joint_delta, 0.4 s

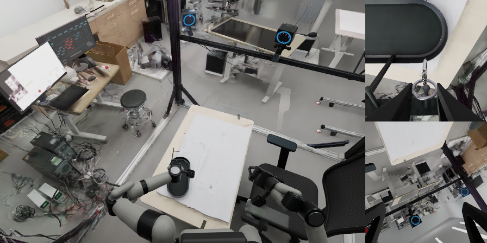R joints 52 67 127 -140 23 -44 -76, 282 -252 501, 79 12 -60, 23 85 47, 89. L joints -52 47 -69 -119 -27 56 -78, 406 135 192, 1 9 -100, -99 12 0, 28. Camera -89 72 1293, 65 1 -76, -2 -100 -2

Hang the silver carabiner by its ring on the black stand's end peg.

L508525512495511471507495
